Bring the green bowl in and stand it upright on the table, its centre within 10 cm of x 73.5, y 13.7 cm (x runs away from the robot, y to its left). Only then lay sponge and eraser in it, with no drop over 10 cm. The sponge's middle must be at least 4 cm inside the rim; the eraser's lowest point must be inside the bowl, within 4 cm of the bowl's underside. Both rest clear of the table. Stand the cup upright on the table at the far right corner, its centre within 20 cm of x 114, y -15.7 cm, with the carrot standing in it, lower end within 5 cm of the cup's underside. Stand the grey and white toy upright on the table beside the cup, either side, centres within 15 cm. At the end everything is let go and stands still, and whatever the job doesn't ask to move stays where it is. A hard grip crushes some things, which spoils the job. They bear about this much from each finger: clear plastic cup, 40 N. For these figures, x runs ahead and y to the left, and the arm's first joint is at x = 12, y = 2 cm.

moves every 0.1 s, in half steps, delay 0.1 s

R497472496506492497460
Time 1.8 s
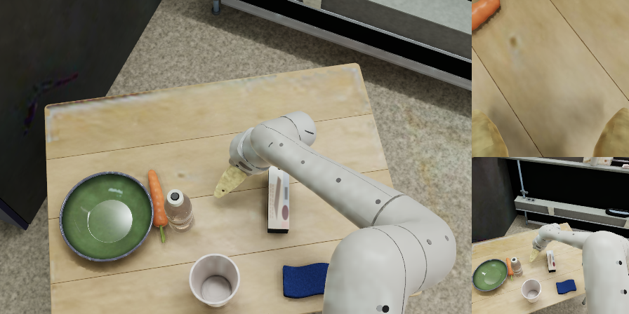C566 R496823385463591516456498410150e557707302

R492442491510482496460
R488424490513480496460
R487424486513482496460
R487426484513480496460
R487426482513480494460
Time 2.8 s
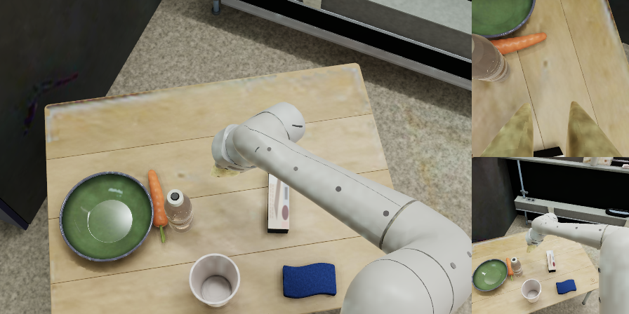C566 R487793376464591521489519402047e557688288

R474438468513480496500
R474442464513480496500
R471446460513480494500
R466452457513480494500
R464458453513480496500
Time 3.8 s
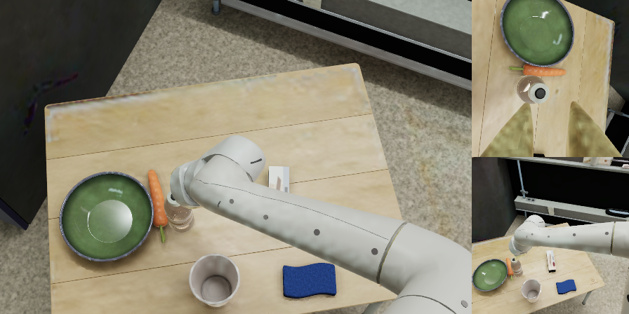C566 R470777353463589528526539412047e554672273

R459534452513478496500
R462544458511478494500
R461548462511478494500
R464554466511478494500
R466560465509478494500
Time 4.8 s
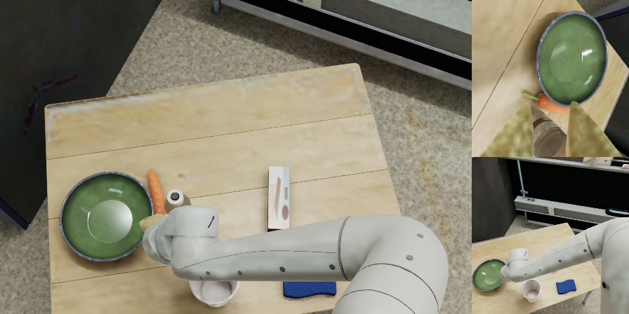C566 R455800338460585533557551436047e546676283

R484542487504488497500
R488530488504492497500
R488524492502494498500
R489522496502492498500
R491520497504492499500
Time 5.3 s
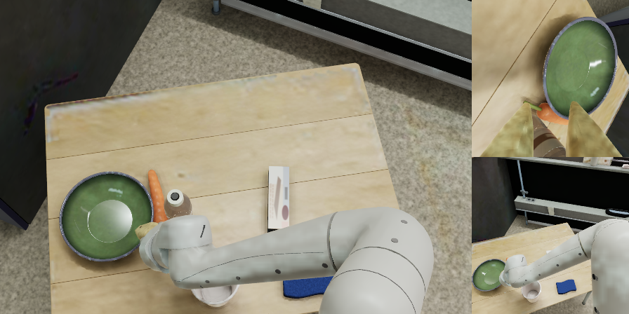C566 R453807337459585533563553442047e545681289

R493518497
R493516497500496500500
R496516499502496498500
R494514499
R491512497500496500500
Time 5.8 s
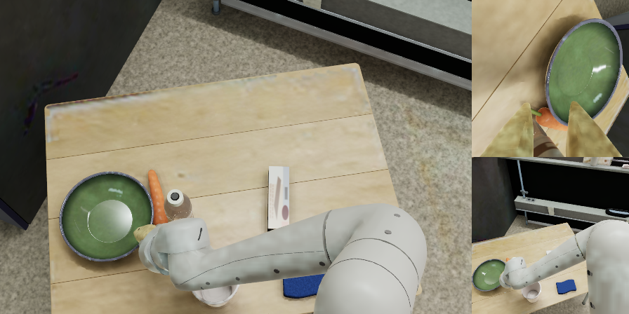C566 R451811337459585534565553446047e544684292

R495508497
R498504498
hold
hold
R489516506
R484530511
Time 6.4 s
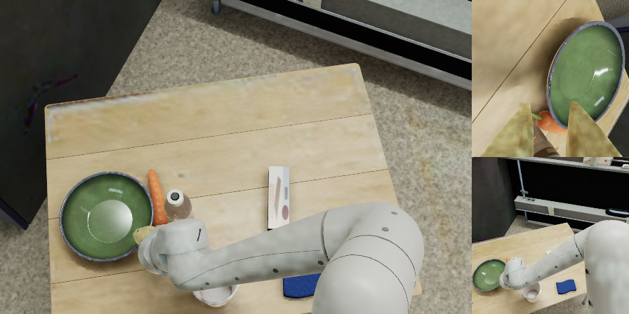C566 R450812337458584533566554447047e544685294

R483534507
R487530504
R489522506
R491518506
R492514503
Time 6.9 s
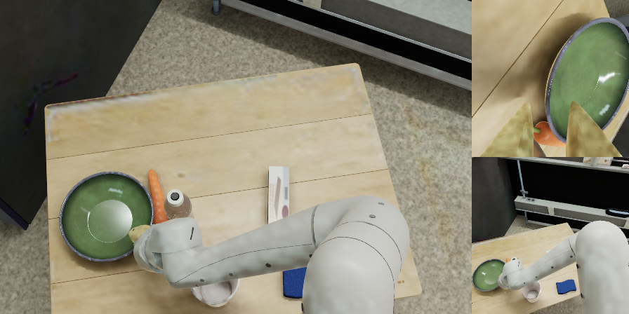C566 R447818339458584533566554448047e542691299

R494514503
R495514505
R494514503
R494512503
R496506501
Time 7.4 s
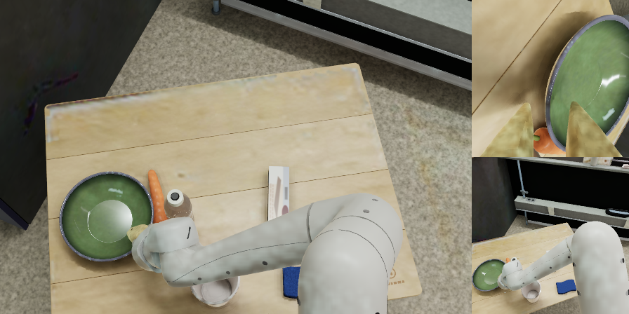C566 R446821340458584533566554448047e540694302

hold
hold
hold
R500500500502500500460
R500500500500500500460
R500502498500500500468
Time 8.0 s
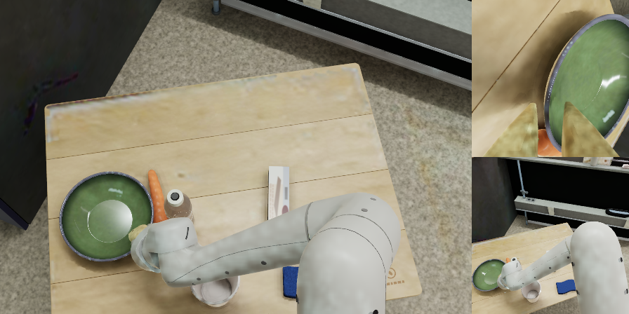C566 R445822341458584533566554448023e540695303

R500500502500500500487
R498498500500500500494
R498498500500500500494
R498498500500500500494
R498480502
R499462504
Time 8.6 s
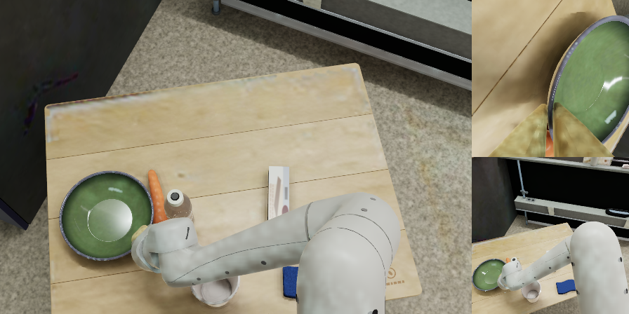C566 R446822340458585533566553447007e540694302

R491448522502504500494
R484444535504506501494
R480442548504506501494
R483444554502506500494
R488464537
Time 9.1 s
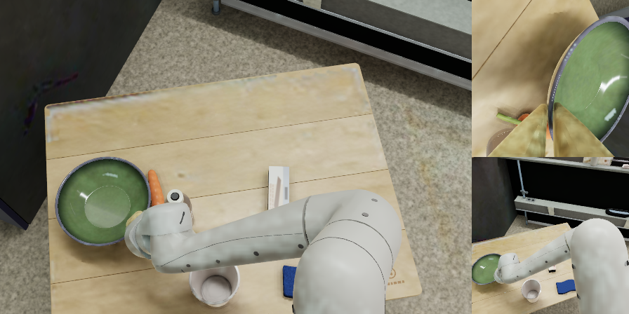C566 R444812347460585534564552444007e538688299

R490482514
R496494503
R496494503
R496494503
R498496502
hold
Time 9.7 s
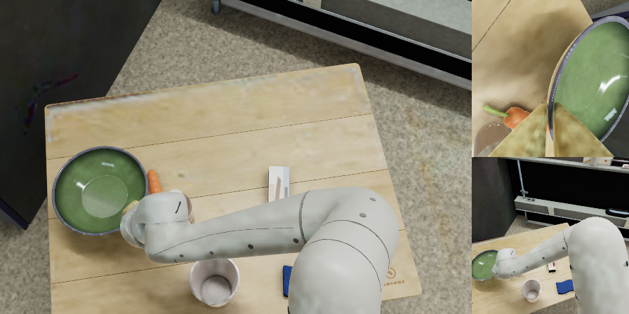C566 R443808350461585535564553444007e536686298

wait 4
R496482523500502502494
R494464546500506500494
R494458560500508500494
R496460560500508500494
R502464560500508500494
R506466560500506500494
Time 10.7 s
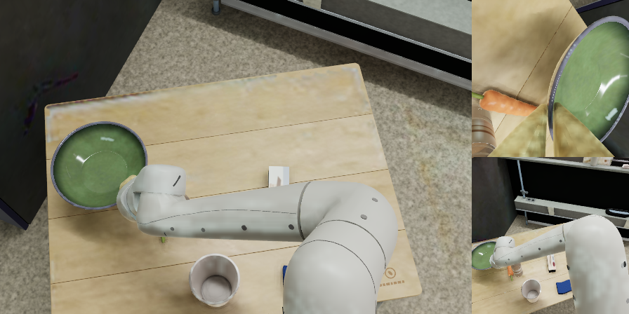C566 R442800362462585537560553440007e535684298

R512470561500508500494
R519474562500508502494
R528482558500508500494
R538488556500508500494
R551496552500508500494
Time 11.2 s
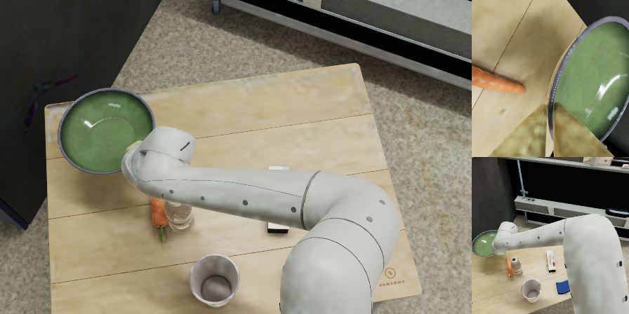C566 R447792377464584540557554438007e535684299

R559502547498510500494
R569512535498510500494
R571516526498510500494
R574522516498510500494
R575524510500510500494
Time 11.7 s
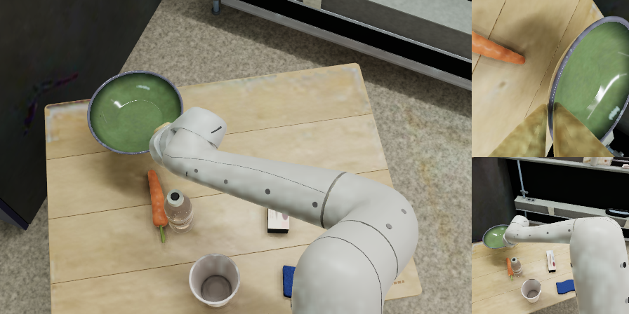C566 R461793387467584542553554434007e541686298

R574530496500508500494
R573534490498508500494
R572536482498508500494
R569538478500510500494
R566540473500510498494
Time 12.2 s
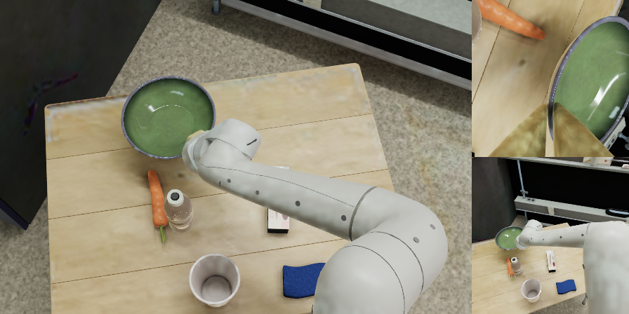C566 R477799385469584544548554431007e549687294

R561540467498508498494
R557540464498508500494
R556540462500508500494
R550542459500508500494
R540540461498506500494
